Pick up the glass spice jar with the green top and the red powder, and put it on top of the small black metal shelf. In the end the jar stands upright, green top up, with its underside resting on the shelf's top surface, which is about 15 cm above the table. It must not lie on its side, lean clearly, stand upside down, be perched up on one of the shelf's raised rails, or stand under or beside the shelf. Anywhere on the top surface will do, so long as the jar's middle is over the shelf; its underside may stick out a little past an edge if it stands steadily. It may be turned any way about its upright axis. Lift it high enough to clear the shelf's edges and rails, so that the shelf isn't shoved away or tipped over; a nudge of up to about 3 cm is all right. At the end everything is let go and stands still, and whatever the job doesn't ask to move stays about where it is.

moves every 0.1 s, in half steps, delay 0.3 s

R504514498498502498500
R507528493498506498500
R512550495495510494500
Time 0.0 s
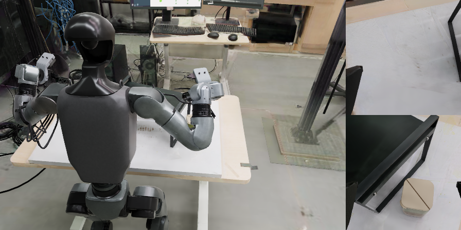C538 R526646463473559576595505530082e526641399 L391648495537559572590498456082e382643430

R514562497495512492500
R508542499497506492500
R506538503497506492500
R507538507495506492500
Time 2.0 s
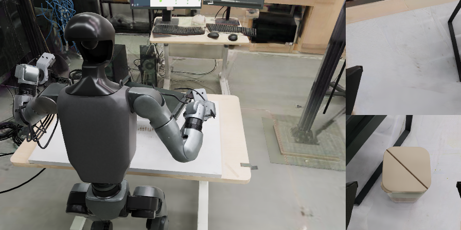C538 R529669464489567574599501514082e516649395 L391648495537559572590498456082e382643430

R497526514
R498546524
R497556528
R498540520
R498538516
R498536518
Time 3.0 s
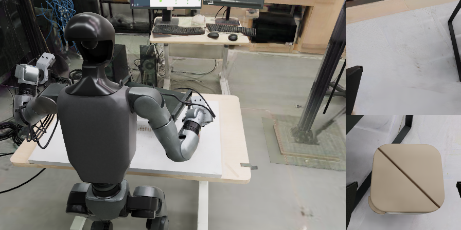C538 R528682470489566574599501514082e513652399 L391648495537559572590498456082e382643430

R495516511
R495514511
R497510508
R497508508
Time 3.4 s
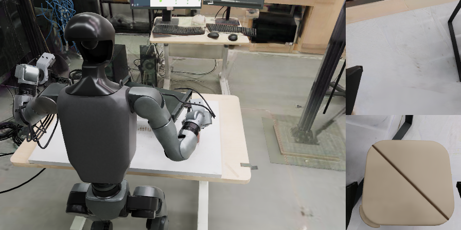C538 R528686472489567574599500514082e512653400 L391648495537559572590498456082e382643430

R497508508
R495510509
R497508506
R497504506
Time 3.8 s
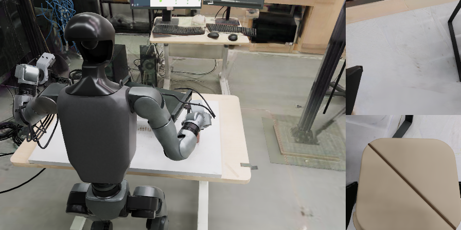C538 R528688473489567574599500515082e511654401 L391648495537559572590498456082e382643430

R496500504500500500460
R496498504500500500460
R496498502500500500460
R496496502500500500460
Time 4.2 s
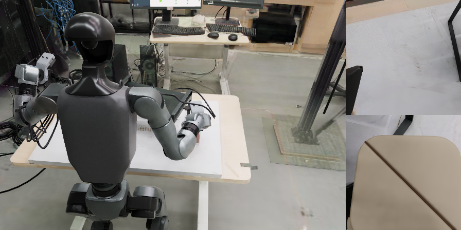C538 R528690473489567574599500514075e511654402 L391648495537559572590498456082e382643430

R496498502502500500460
R496498502502500500460
R498498502
hold
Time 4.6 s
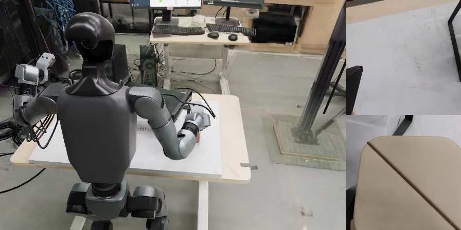C538 R528690474490567573599500514060e511654402 L391648495537559572590498456082e382643430

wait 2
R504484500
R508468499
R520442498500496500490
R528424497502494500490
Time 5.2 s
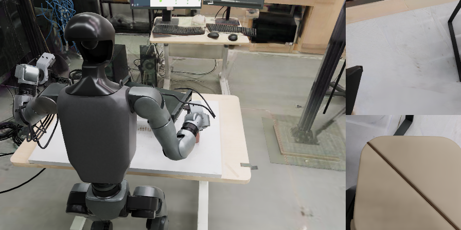C538 R528690474490567574599500514060e511654402 L391648495537559572590498456082e382643430

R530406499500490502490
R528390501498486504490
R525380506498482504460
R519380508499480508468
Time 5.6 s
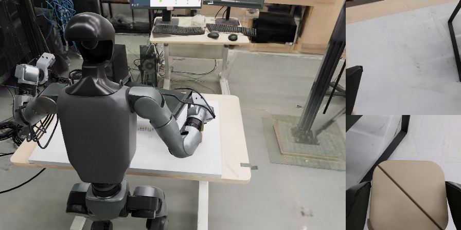C538 R531679474488567573598498518057e516650403 L391648495537559572590498456082e382643430

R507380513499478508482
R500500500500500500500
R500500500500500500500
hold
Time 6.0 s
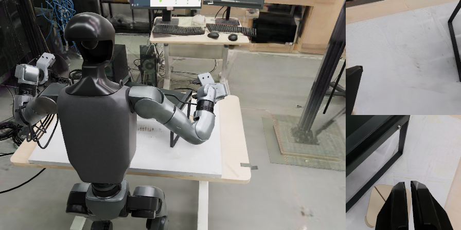C538 R535657476479566572595496532002e527640407 L391648495537559572590498456082e382643430

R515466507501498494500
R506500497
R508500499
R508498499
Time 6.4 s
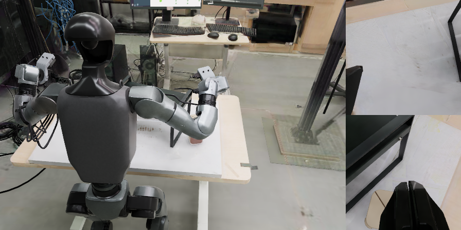C538 R535654477477566571593495535000e529637409 L391648495537559572590498456082e382643430

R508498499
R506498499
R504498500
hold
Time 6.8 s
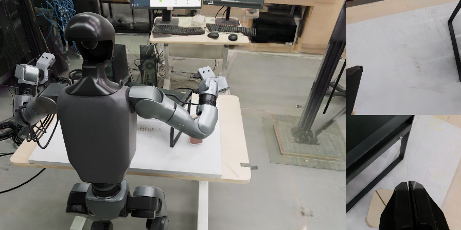C538 R535654477477567571594495535000e529637409 L391648495537559572590498456082e382643430

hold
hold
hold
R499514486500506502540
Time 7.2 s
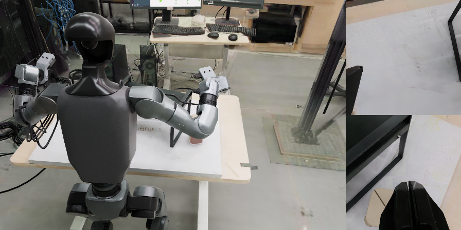C538 R536654477477567571594496534000e529637409 L391648495537559572590498456082e382643430

R497528472500510504540
R496540460500514504540
R496538460502514502540
R498534464502514500537
R501526470502510498522
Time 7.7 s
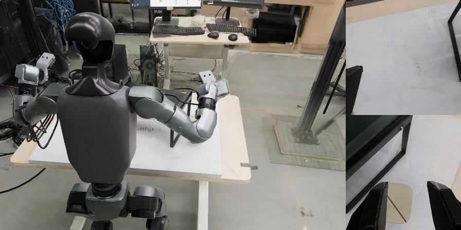C538 R535658473478567571595499530038e527639406 L391648495537559572590498456082e382643430

R502522478500508498507
R500520484500506498500
R501518486500506498500
R501516488
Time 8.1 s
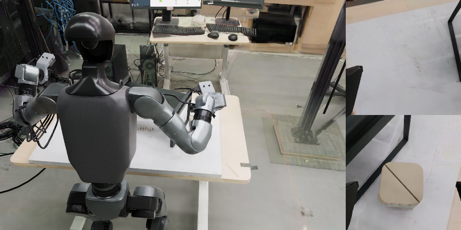C538 R534664467482566573597502523081e523644399 L391648495537559572590498456082e382643430

R501514490500504498500
R501514490
R501514490500504498500
R501514490
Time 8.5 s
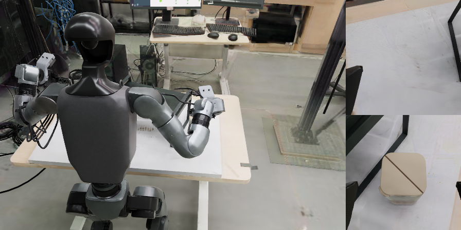C538 R534667464484566573598502520081e520646396 L391648495537559572590498456082e382643430

R499512492500504498500
R501508494
R500504496
R502504496
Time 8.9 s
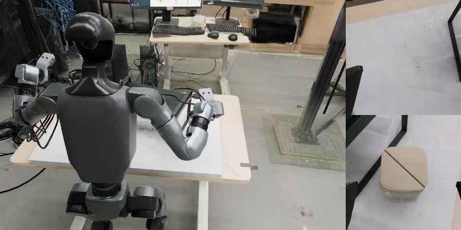C538 R534669463485566574598503518081e519647395 L391648495537559572590498456082e382643430

R500504496
R502504496
R500504496
hold
hold
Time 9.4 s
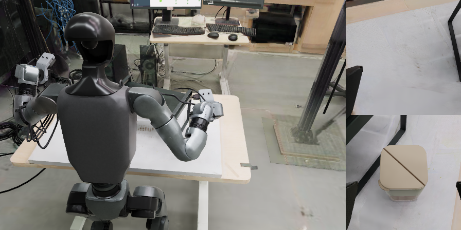C538 R534669463486566574599502517081e518647395 L391648495537559572590498456082e382643430

hold
hold
R495518513500498500500
R491534527500496498500
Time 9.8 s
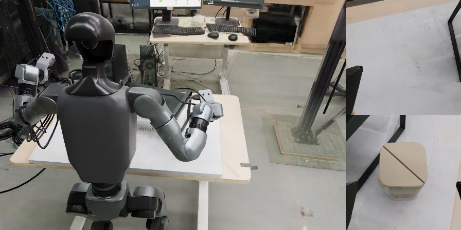C538 R534670462486566574599502517081e518648395 L391648495537559572590498456082e382643430

R490554537
R492560535
R493556531
R496538521
R496532517
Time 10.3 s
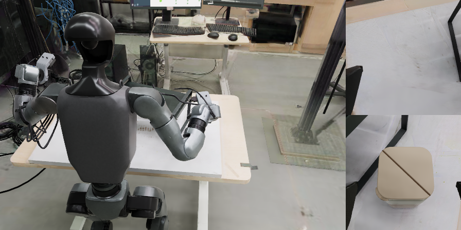C538 R532676467486566574598501518081e517649397 L391648495537559572590498456082e382643430

R495528515
R495526515
R495522513
R497516510
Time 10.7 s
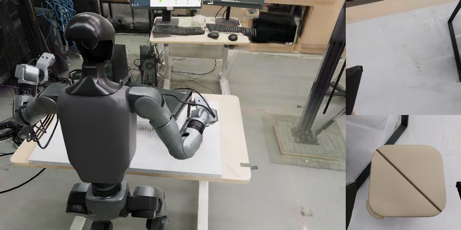C538 R532683471486567573598501518081e515651400 L391648495537559572590498456082e382643430

R497514510
R497512510
R495512509
R495512509
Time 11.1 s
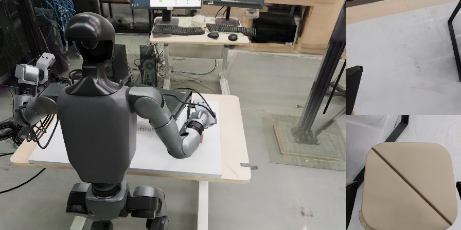C538 R531686472486567573598501518081e514652402 L391648495537559572590498456082e382643430

R495510509
R497506508
R497504506500498500460
R496500504500498500460
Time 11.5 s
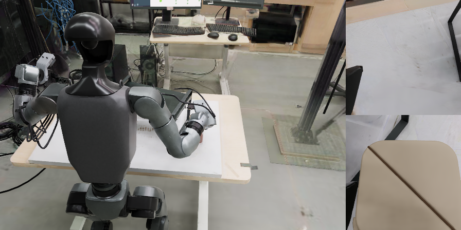C538 R531689473486567573598500518081e514652403 L391648495537559572590498456082e382643430

R496500504500498500460
R498498504500498500460
R498498504500498500460
R498498502502498500460
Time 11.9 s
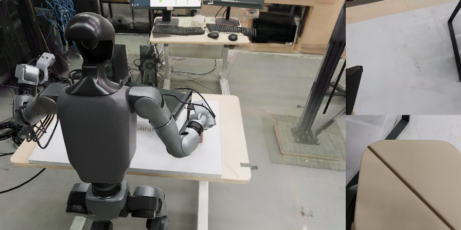C538 R531690474486567573598500519060e513653403 L391648495537559572590498456082e382643430

hold
hold
hold
hold
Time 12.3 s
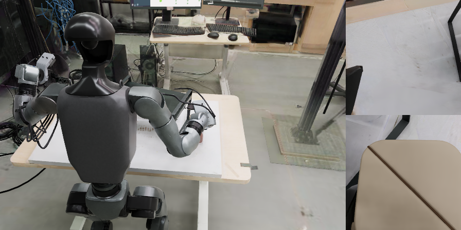C538 R531690474486567573598500519061e514653404 L391648495537559572590498456082e382643430

R500480504
R502460504
R507426509500496500490
R512400515502492502490
R514382515502488502490
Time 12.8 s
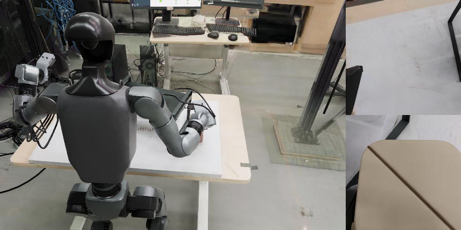C538 R531689474486567572598500519061e514652404 L391648495537559572590498456082e382643430

R513378509502484504490
R513376507502480504490
R513374509502478504490
R499376512503476506490
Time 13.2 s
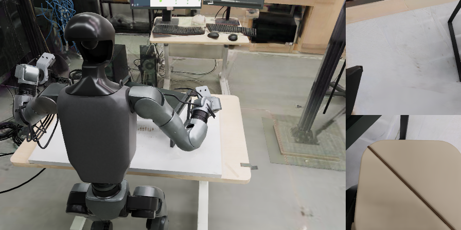C538 R534672476482568571597499526061e521646407 L391648495537559572590498456082e382643430

R486380516501476506490
R448404523501474506490
R425424530498474504490e512434539
R413460529496476504490e504456536
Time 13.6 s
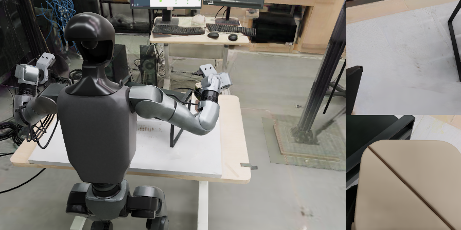C538 R535649478472567569592498540061e530633412 L391648495537559572590498456082e382643430

R416480527496480502490
R418498524496482504490
R424502526500484502490
R428508525500486502490
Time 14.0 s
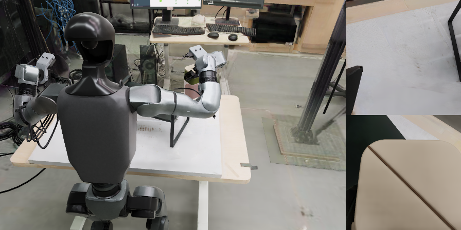C538 R522637484460567563584499555061e532623420 L391648495537559572590498456082e382643430

R428508525500488502490
R436518525502490500490
R448530521502492500490
R460530518502494500490
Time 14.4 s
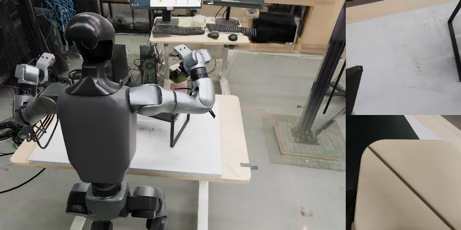C538 R508638488452567557577501564061e529625427 L391648495537559572590498456082e382643430

R472520519504496498490
R484510516
R491508513
R499508512506502499490
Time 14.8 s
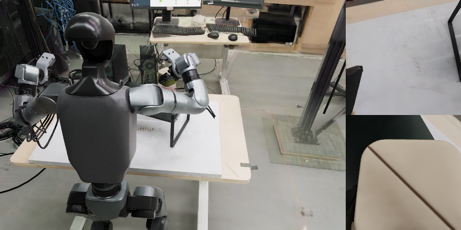C538 R498645491448567552572503569061e526629431 L391648495537559572590498456082e382643430

R499508510
R501504510
R501502510
R501504510
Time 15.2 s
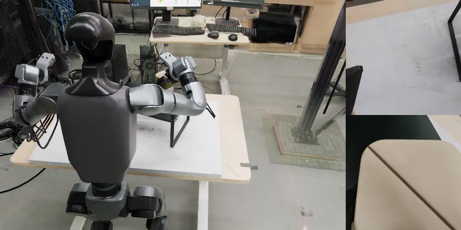C538 R495649492448568552572502570061e524631432 L391648495537559572590498456082e382643430

R501502510
R501504510
R503498510
R503496508e504494500
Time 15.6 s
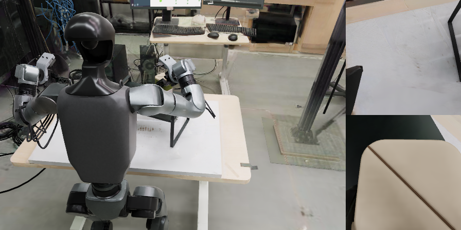C538 R495652492447568552571502570061e524633431 L391648495537559572590498456082e382643430

R505496506
R502496504
R502496504
R502496504
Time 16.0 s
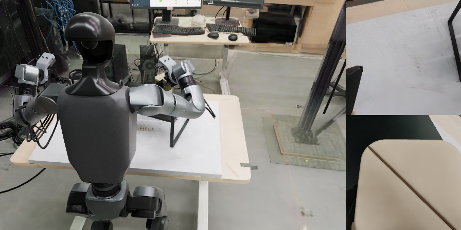C538 R495652493448567553572500570060e524634431 L391648495537559572590498456082e382643430

R502496502
R502496502
R500496502
R500496502
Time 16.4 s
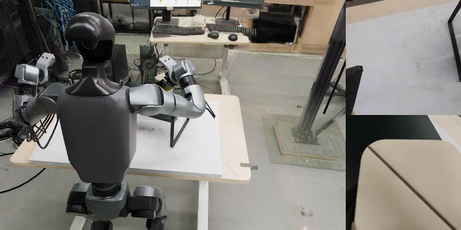C538 R495652493448567553572500570060e524633431 L391648495537559572590498456082e382643430

R500496502
R500496502
R500496502
hold
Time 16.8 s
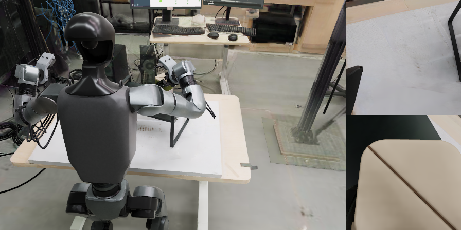C538 R495652493448567553572501569060e524633431 L391648495537559572590498456082e382643430

hold
R500502500
R500508500
R500508500
R500506500
R500506500
R500506500
R500506498
R500506498
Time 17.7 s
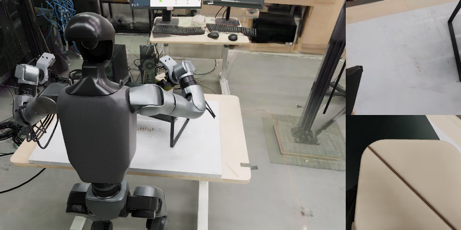C538 R495652493448566554572500569060e524633430 L391648495537559572590498456082e382643430

R500506498
R500506498
R500506498
R500506498
R500506498
R500506498
R500506498
R500504498498500500523
R500504498498500500523
R502504498498500500519
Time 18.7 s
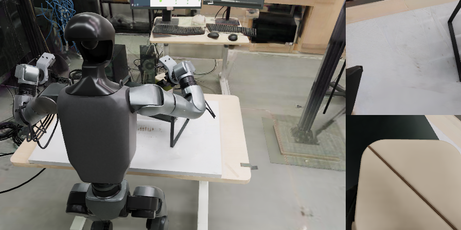C538 R495652493448566554572500569060e524633430 L391648495537559572590498456082e382643430

R502496502
R502496502
R502494502
R502494502
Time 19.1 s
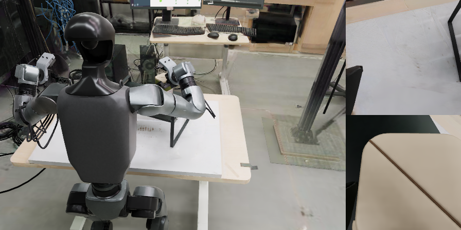C538 R495654493448567553572501569081e524634430 L391648495537559572590498456082e382643430

R513478491
R524464477
R538440458
R542426443
R541424446
R533432450
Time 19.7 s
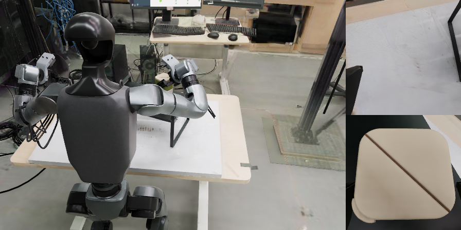C538 R499649491450567555573499568081e526631428 L391648495537559572590498456082e382643430

R517460470
R505482485
R495496494
R498500496
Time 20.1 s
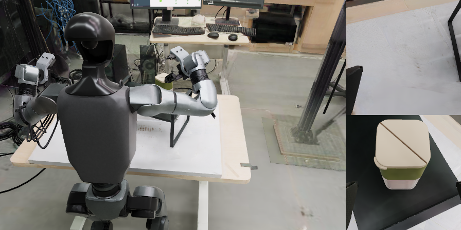C538 R507637482450567555573499568081e531624422 L391648495537559572590498456082e382643430

hold
hold
hold
hold
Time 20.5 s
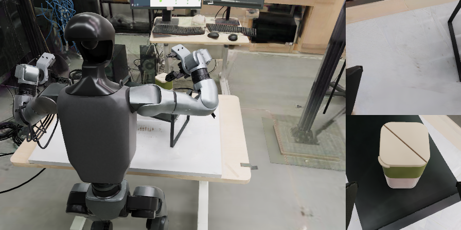C538 R507636482449566555572499569081e532623421 L391648495537559572590498456082e382643430

hold
hold
hold
hold
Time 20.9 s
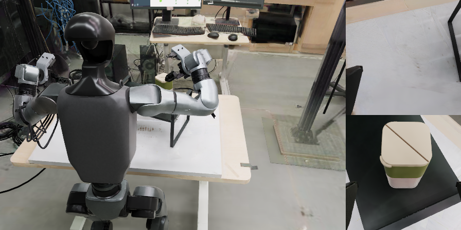C538 R507636481448566554572500569081e532623421 L391648495537559572590498456082e382643430

hold
hold
hold
hold
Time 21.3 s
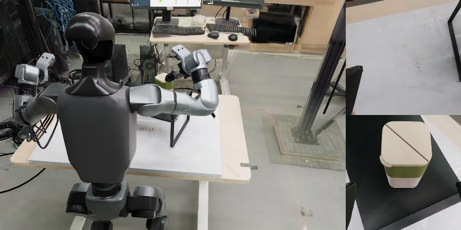C538 R507636481448566554572500569081e532623421 L391648495537559572590498456082e382643430

hold
hold
hold
hold
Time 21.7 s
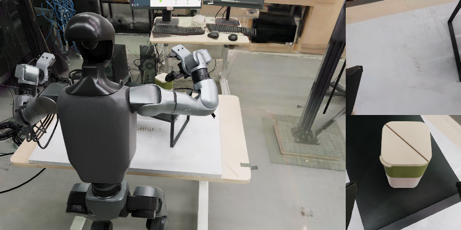C538 R507636481448566554572500569081e532623421 L391648495537559572590498456082e382643430

done
